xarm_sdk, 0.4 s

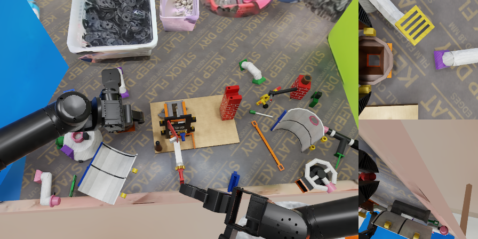R 303 -16 40, 39 76 -52, -7 59 80, 12. L 518 183 47, 26 3 -97, 13 -99 0, 89. Camera 146 3 873, 42 0 -91, 0 -100 0
right.set_servo_cartesian([303.3, -16.4, 40.5, 123.0, 16.5, 163.5])
right.set_gripper_position(110)
left.set_servo_cartesian([518.3, 182.9, 46.8, -180.0, -15.0, 7.6])
left.set_gripper_position(800)

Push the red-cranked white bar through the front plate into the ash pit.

right.set_servo_cartesian([303.8, -11.4, 37.2, 122.7, 16.6, 163.6])
right.set_gripper_position(0)
left.set_servo_cartesian([518.2, 183.0, 46.8, -179.9, -14.9, 7.6])
left.set_gripper_position(432)
